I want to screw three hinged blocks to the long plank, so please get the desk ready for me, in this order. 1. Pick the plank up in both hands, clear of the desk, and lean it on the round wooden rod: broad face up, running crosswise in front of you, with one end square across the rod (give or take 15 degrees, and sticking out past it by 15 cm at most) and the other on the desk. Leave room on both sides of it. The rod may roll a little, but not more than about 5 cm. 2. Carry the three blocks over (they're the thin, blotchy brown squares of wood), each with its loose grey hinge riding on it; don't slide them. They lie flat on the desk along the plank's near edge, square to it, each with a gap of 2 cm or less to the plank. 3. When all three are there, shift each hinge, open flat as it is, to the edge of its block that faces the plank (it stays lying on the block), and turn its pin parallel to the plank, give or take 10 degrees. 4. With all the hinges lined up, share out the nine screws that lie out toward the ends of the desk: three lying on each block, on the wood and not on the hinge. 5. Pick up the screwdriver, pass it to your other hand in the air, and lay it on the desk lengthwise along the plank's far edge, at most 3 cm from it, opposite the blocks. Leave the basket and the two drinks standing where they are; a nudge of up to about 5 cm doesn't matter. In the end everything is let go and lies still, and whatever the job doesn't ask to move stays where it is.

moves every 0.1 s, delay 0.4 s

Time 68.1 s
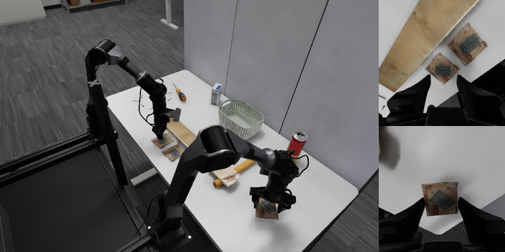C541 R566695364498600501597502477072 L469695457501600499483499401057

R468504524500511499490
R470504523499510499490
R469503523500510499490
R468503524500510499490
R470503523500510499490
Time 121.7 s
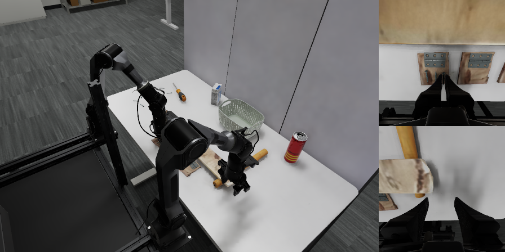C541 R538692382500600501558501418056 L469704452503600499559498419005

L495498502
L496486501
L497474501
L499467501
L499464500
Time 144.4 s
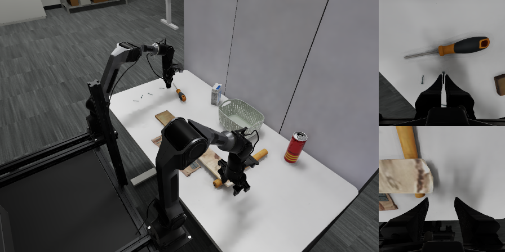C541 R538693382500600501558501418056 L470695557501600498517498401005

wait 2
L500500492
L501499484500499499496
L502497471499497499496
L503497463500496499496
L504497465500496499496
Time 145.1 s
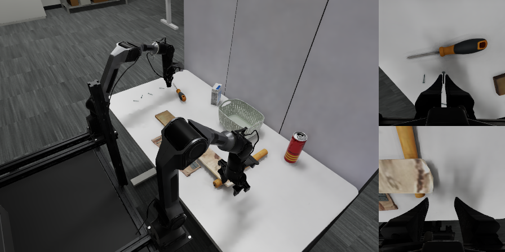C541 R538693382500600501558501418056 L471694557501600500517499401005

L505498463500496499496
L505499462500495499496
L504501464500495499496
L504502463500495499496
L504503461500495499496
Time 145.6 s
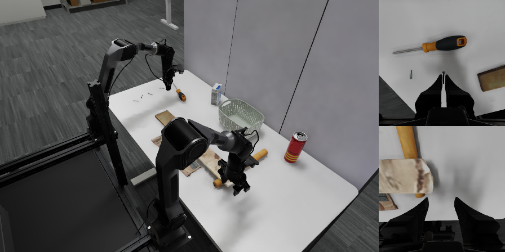C541 R538693382500600501558501418056 L471691544500600498520498402005

L504503464500496499496
L504503463501496499496
L504503462501495499496
L503503464500495499496
L504503463500495499496
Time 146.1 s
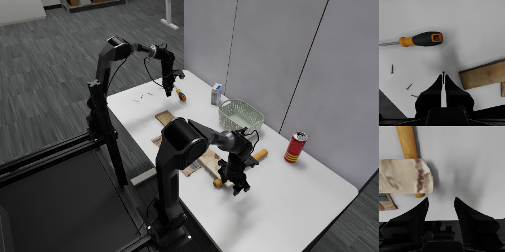C541 R538693382500600501558501418056 L472691527500600498526498404005

L504503461500495499496
L504503463500496499496
L503503462500496499496
L503503461500495499496
L503503463500495499496
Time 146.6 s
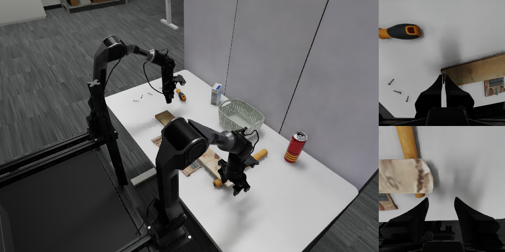C541 R538693382500600501558501418056 L474691511500600498532498405005

L503503462500495499496
L503503461500495499496
L503503464500495499496
L503503463500495499496
L503502461500495499496
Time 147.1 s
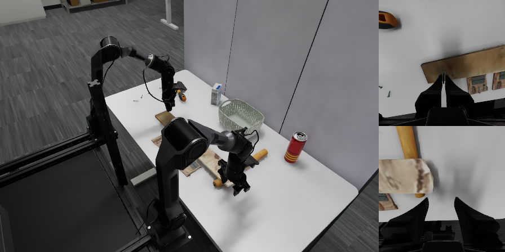C541 R538693382500600501558501418056 L475691495500600498537498407005

L503502463500496500496
L503503462500495500496
L503503461500495500496
L503503463500495500496
L503503462500495500496
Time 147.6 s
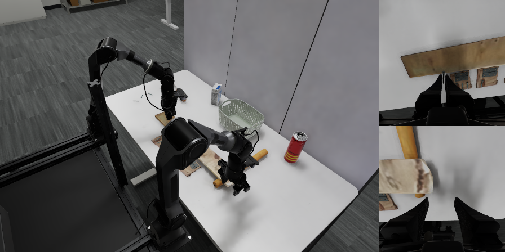C541 R538693382500600501558501418056 L476690478501600498542498409005

L505503460500495500496
L505504463500496500496
L505504462500496500496
L504504461500495501496
L503504463500495501496
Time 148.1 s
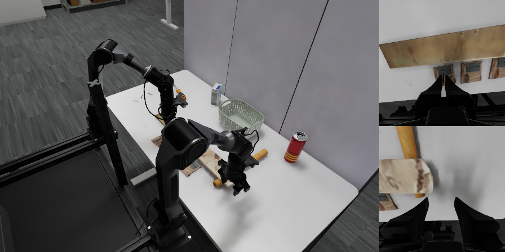C541 R538693382500600501558501418056 L477690462501600499547498412005

L503510463500495501496
L503515462500496501496
L503516468500496501496
L503526480
L504537491
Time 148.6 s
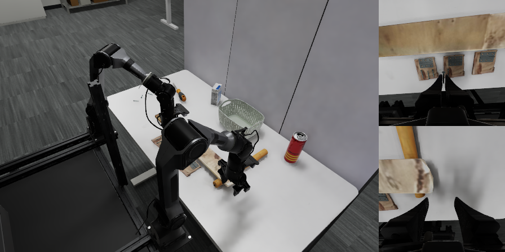C541 R538693382500600501558501418056 L479690446503600498552497415005

L504532496
L500529499
L499525501
L499523501
L498522501
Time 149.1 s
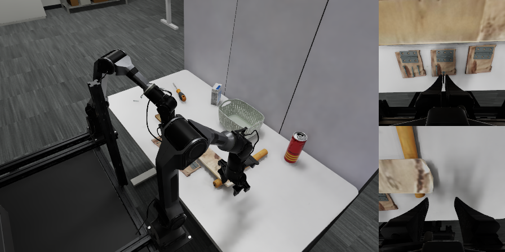C541 R538693382500600501558501418056 L479697436502600499556498417005

L498515502
L498509502
L498506502501500501514
L498506502501500501508
L498502502
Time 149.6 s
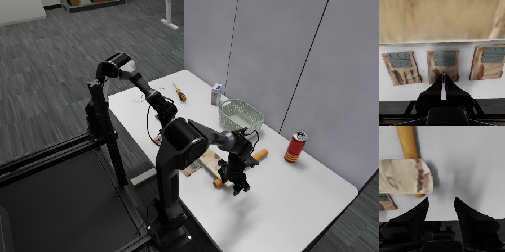C541 R538693382500600501558501418056 L479704436502600499556498417005

L498497501
L499485501
L499473500
L501465499
L501463499
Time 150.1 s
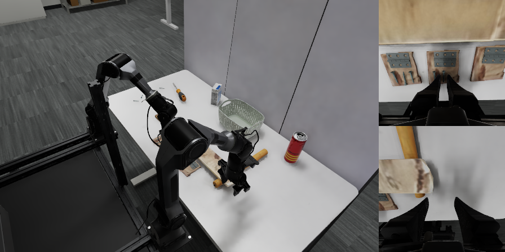C541 R538693382500600501558501418056 L479705436502600499556498417013

L501476499
L500489500
L500498499
hold
hold
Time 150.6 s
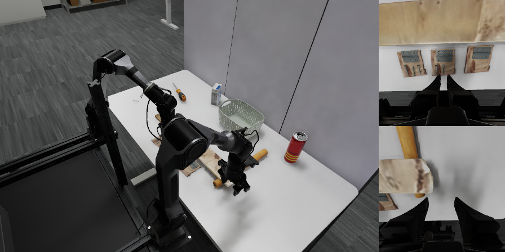C541 R538693382500600501558501418056 L479693436502600499556498417013

hold
L501500500
L502500504499501500500
L503501510500502500500
L505501518500503500500
L506502525500503500500
L507503532500504500500
L505504538500505501500
L504505542500506501500
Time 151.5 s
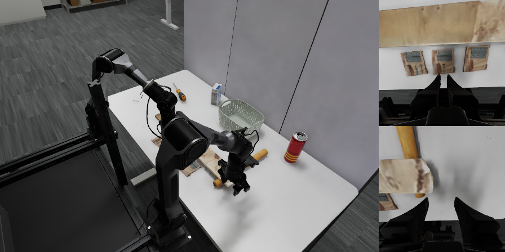C541 R538693382500600501558501418056 L480692437502600499554499416013

L502505546500507501500
L500505550500507501500
L498505554499508500500
L496505556499508500500
L493505558499509500500
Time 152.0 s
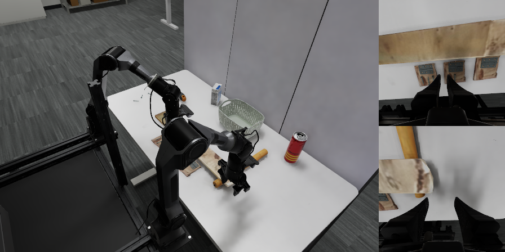C541 R538693382500600501558501418056 L483692452501600500549500413013

L489505559500509500500
L485505560500510499500
L481505560499510499500
L477505559499510499500
L473505558500510499500
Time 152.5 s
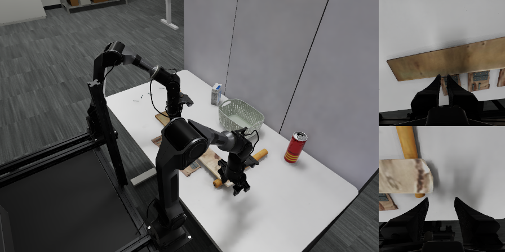C541 R538693382500600501557501418056 L482693475499600500540500408013

L469504556500510499500
L466504554500510499500
L463504551500510499500
L460504547500510499500
L458504543500510499500
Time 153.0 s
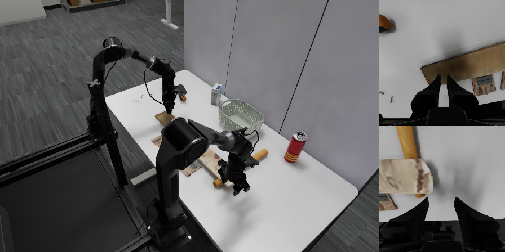C541 R538693382500600501557501418056 L473694500499600499527499404013

L457504538500510499500
L457503534500510499500
L457503530500509499500
L458503526500508499500
L459503522500508499500
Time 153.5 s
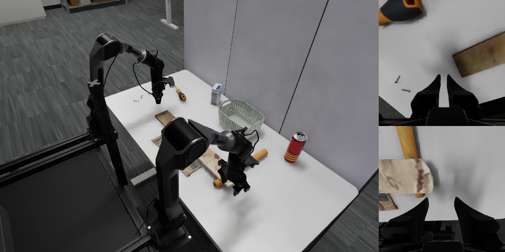C541 R538693382500600501557501418056 L457695520499600498514499401013

L461503518500507499500
L463503515500507499500
L466503512500506499500
L470503509501505499500
L475503506501504499500
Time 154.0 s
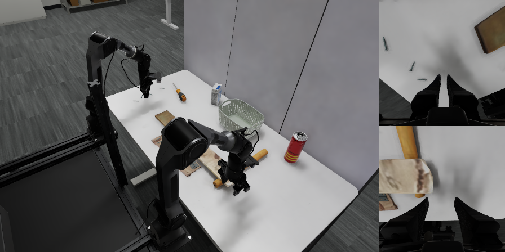C541 R538693382500600501557501418056 L440695532499600498503498400013

L480502504500503499500
L484502502500502499500
L489502501
L494503499
L497503498
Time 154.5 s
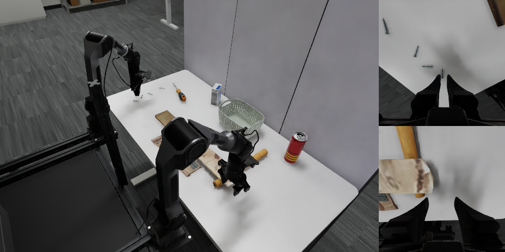C541 R538693382500600501557501418056 L428695537500600499495499400013

L498503498
L498503498
L499503498
L499502498
hold
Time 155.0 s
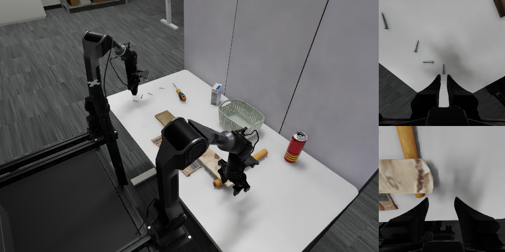C541 R538693382500600501557501418056 L425695538500600499493499400013

hold
hold
hold
hold
L500506500500500500508
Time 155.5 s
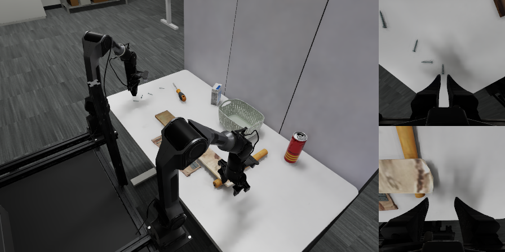C541 R538693382500600501557501418056 L424696538501600499493499400013

L500512500500500500508
L501522500500499500505
L501530500499498501500
L500529498
L500524498
L500518498
L500515498
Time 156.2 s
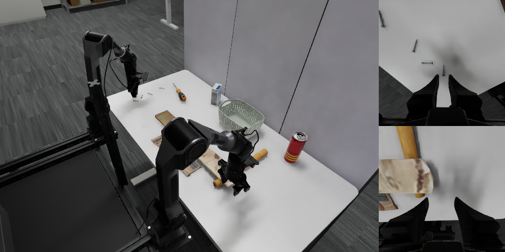C541 R538693382500600501557501418056 L424699538501600500494500400020

L500514498
L500514497
L500509497
L501506497
L501505497498500500479
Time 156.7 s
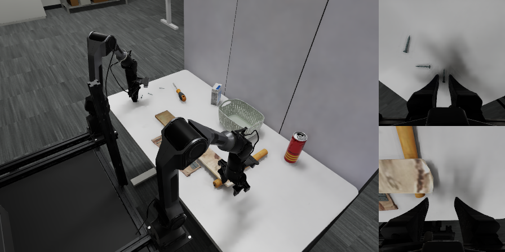C541 R538693382500600501557501418056 L424706538501600500495500400020

L501505497498500500479
L500505497499500500492
L500505497
L500501497
L500496497
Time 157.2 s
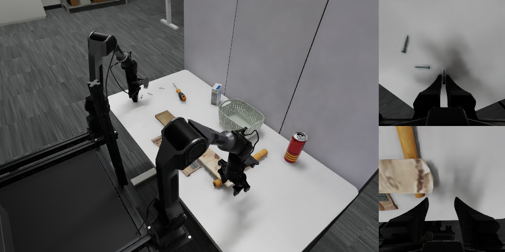C541 R538693382500600501557501418056 L424707538501600500495500400006

L501484496
L502472495
L503462495
L503458497
L503469500
L502482501
L501491501
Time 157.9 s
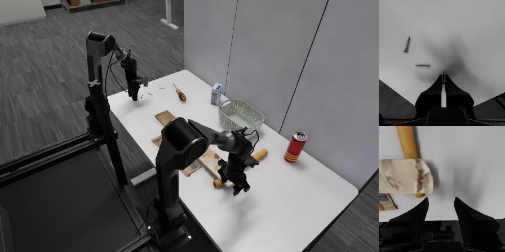C541 R538693382500600501557501418056 L424703537501600499495499400004

L501493502
L501493503
L501493503
L500495503
L500497502
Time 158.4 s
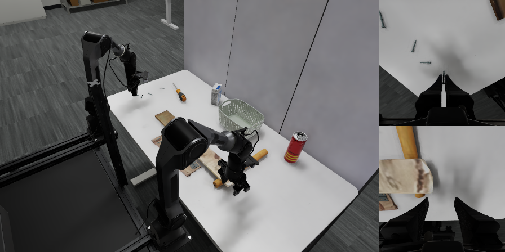C541 R538693382500600501557501418056 L425696536502600499496499400004

hold
hold
hold
hold
L504499493500499500496
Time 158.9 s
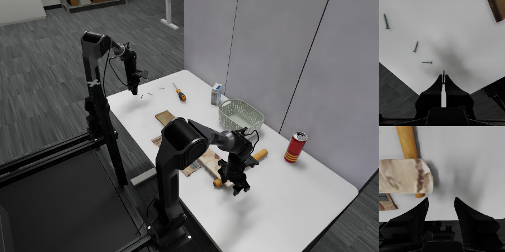C541 R538693382500600501557501418056 L425694537502600499496499400004

L508497486499497500496
L513496473499495500496
L515497462498494501496
L513499463498494501496
L514500463498493501496
L515500461498493500496
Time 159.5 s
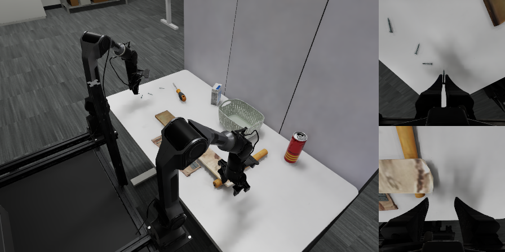C541 R538693382500600501557501418056 L428693535502600501497501400004

L514501463498493500496
L514502462498493501496
L515503461498493501496
L514503463498493501496
L513504463498493501496
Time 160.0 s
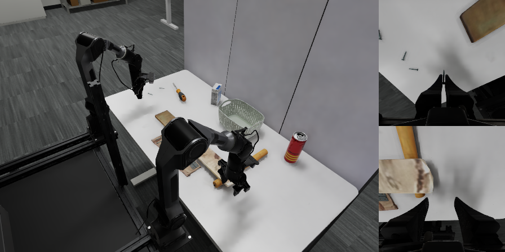C541 R538693382500600501557501418056 L435691521502600500505500400004

L514504461499492501496
L513504464499493501496
L514504464499493501496
L515503463499493500496
L513503466499493500496
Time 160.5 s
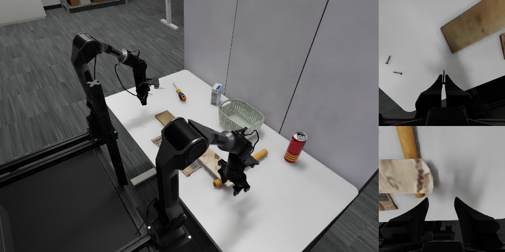C541 R538693382500600501557501418056 L443690507502600499513499401004

L514503465499492501496
L515503464499492501496
L515503467500493501496
L516503467500493501496
L518504465500493501496
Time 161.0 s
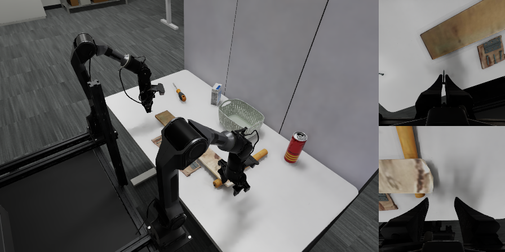C541 R538693382500600501557501418056 L450690492502600499521498402004

L516504467499493501496
L517504467499493501496
L518504465499493502496
L516504467500493502496
L516503467500493502496
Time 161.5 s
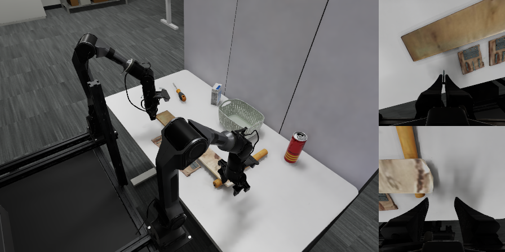C541 R538693382500600501557501418056 L457690477503600499530498405004

L517504466500493501496
L516504468500493501496
L516504467500493501496
L517504465500493502496
L516504468500494502496
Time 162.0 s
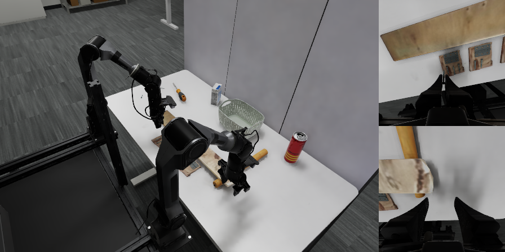C541 R538693382500600501557501418056 L465690463503600498538498408004

L516504467500494502496
L517504466500493502496
L516504468500493502496
L516509468500493501496
L516515467501494501496
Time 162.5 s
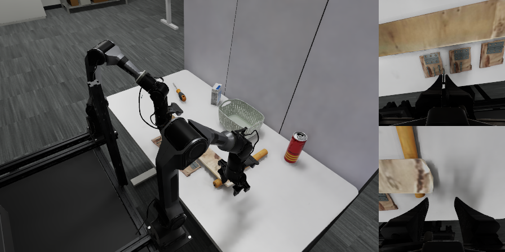C541 R538693382500600501557501418056 L473690448503600498546497411004

L513516473501495502496
L507527484501497502496
L503537494
L502532498
L500528500
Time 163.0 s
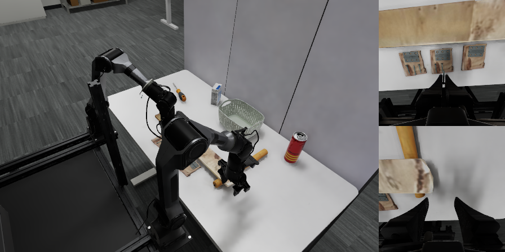C541 R538693382500600501557501418056 L480692434503600498554497416004

L498525501
L497524502
L497523502
L497516502
L497509503
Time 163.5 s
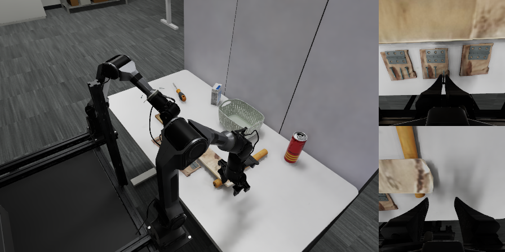C541 R538693382500600501557501418056 L482701431501600499556498417004

L497506503500500501514
L497506503500500501508
L498501503500500501505
L498497503
L498485502
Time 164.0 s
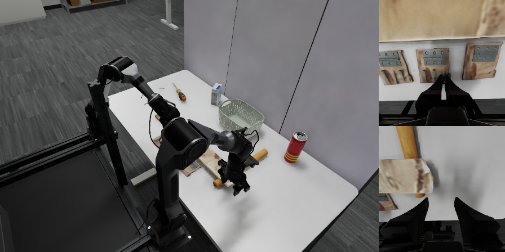C541 R538693382500600501557501418056 L482705431501600499555498417006

L499473502
L500465501
L501463501
L500476500
L499488500
